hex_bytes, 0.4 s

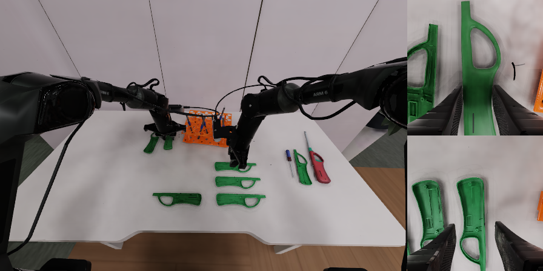R 104 425 315, -13 99 0, 3 1 100, 44. L -149 463 456, -1 97 25, 100 0 0, 31. Camera 479, 0 70 71, 100 -1 0

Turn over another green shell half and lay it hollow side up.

8008008008008008008C58507F170B800800800C46
